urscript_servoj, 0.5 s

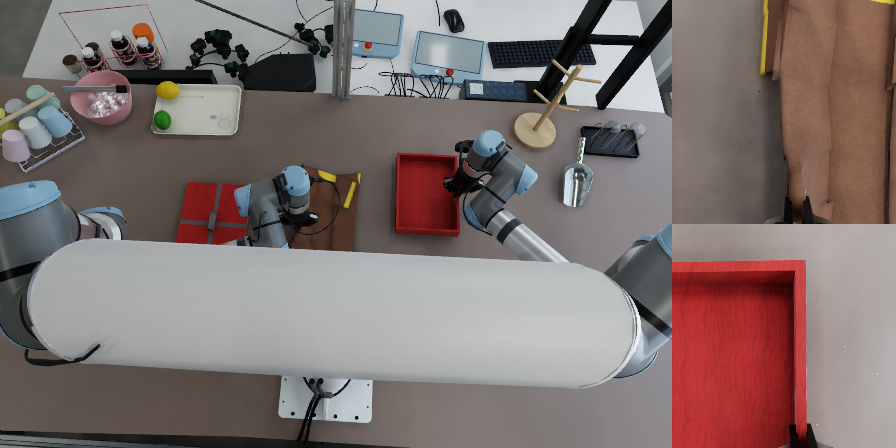R joints 53 -69 83 -73 124 49, 571 -400 51, 0 0 -100, -2 -100 -1, 9. L joints -30 -128 -95 -87 -110 -68, 416 118 80, 0 2 -100, -1 -100 -2, 11. Camera -140 -2 1443, 39 0 -92, 4 -100 2
servoj([0.9177, -1.2028, 1.4451, -1.2695, 2.1591, 0.8621]) # right
rq_move(228) # right
servoj([-0.5249, -2.2400, -1.6574, -1.5198, -1.9165, -1.1819]) # left
rq_move(224) # left

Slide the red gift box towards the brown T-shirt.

servoj([0.8386, -1.0564, 1.3672, -1.2957, 2.1173, 0.9395]) # right
rq_move(255) # right
servoj([-0.4529, -2.6106, -1.4117, -1.1349, -1.7615, -1.1701]) # left
rq_move(255) # left
